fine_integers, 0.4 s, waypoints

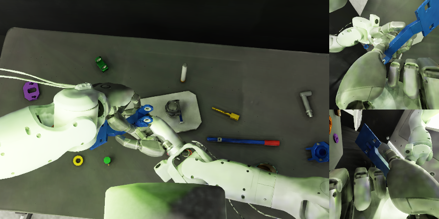R 372 114 209, 1 100 1, -96 0 28, 37, tips -52 -68 200, -51 -114 199, -29 -73 101, -9 -77 96, 10 -85 87. L 385 76 251, -27 -25 -93, 96 -1 -28, 24, tips -44 80 194, -44 114 195, -23 80 98, -2 81 92, 15 86 84. Camera 175 2 1053, 28 0 -96, 0 -100 0
37190,11392,20938,-10502,14079,14154,3714,-5204,-6787,20000,-5051,-11394,19935,-2907,-7337,10075,-901,-7677,9596,1048,-8468,8713,38477,7616,25101,-21351,-22004,5833,2428,-4352,8011,19448,-4443,11356,19451,-2317,8010,9809,-224,8108,9248,1494,8580,8396

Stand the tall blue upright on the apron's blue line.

37212,11491,20926,-10487,14094,14140,0,-4920,-7465,19775,-4761,-10678,19723,-2905,-7334,10078,-901,-7678,9595,1048,-8468,8713,38462,7606,25100,-21333,-22020,5862,3452,-4352,8009,19449,-4443,11356,19451,-2316,8008,9812,-224,8108,9248,1494,8580,8396
